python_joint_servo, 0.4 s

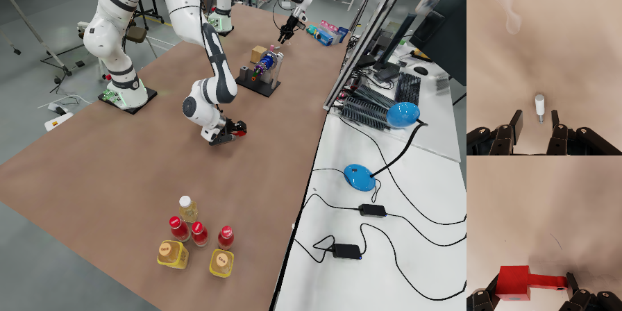R joints 31 39 -38 -120 98 127 -16, 613 -475 31, 34 55 -76, -77 -30 -57, 77. L joints -11 28 17 -117 -30 122 -24, 509 515 57, -26 -33 -91, 78 -63 0, 39. Camera 834 -1081 767, -20 53 -83, 89 44 6
right.servo_j([0.544, 0.679, -0.656, -2.093, 1.704, 2.214, -0.278])
right.gripper.move(0.077)
left.servo_j([-0.195, 0.491, 0.295, -2.040, -0.515, 2.132, -0.420])
left.gripper.move(0.039)

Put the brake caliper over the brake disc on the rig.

right.servo_j([0.564, 0.632, -0.666, -2.120, 1.785, 2.242, -0.599])
right.gripper.move(0.038)
left.gripper.move(0.038)
